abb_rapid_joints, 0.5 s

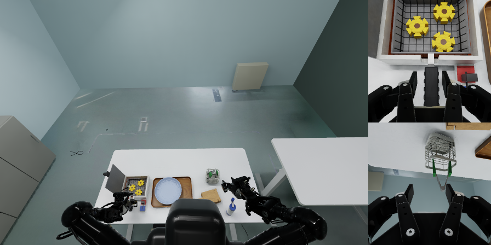R joints 106 -69 -46 121 -72 -4 -24, 401 -269 219, 73 20 -65, -27 96 -1, 61. L joints -92 61 63 -109 55 16 14, 319 383 75, 50 1 -87, 2 -100 0, 41. Camera -54 -2 1239, 69 1 -72, 0 -100 -2
T_ROB_R: MoveAbsJ [106.1,-69.0,-45.9,121.3,-72.0,-3.7,-24.1], vmax, fine, tool0;
T_ROB_R: g_MoveTo 61.0;
T_ROB_L: MoveAbsJ [-92.3,60.7,63.2,-109.1,54.6,15.9,14.4], vmax, fine, tool0;
T_ROB_L: g_MoveTo 41.1;

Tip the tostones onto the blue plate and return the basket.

T_ROB_R: g_MoveTo 61.8;
T_ROB_L: MoveAbsJ [-87.3,57.4,61.5,-106.2,53.6,18.9,13.2], vmax, fine, tool0;
T_ROB_L: g_MoveTo 42.6;
